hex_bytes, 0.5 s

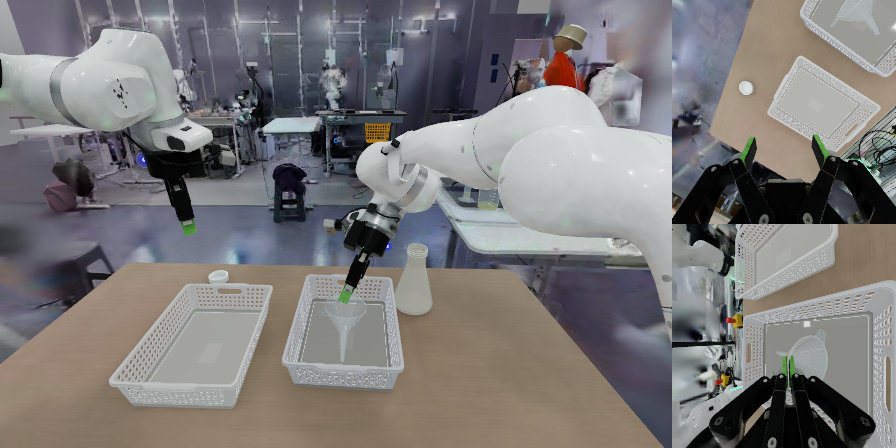R 18 438 618, -45 71 -54, 4 62 78, 6. L -309 265 634, 0 99 17, 49 15 -86, 88. Camera 532, 0 39 92, 100 1 0

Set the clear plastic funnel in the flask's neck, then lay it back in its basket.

8048048047F67F4808A14800800800800800800000
